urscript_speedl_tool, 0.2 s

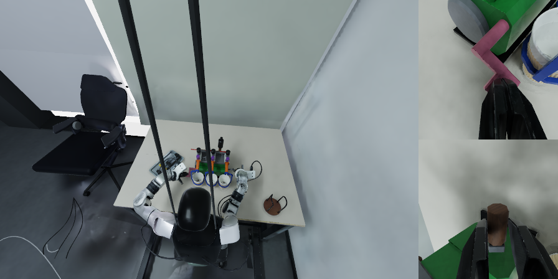R 209 930 498, 6 78 63, -3 63 -78, 17. L -123 942 478, 61 67 42, 56 0 -83, 0. Camera 1026, 2 77 63, 100 -2 0

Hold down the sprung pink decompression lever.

speedl(in_tool([0.009, 0.001, -0.001, 0.00, 0.01, 0.01]), a=5) # right
rq_move(255) # right
speedl(in_tool([0.004, 0.001, -0.005, 0.00, 0.00, 0.00]), a=5) # left
rq_move(255) # left
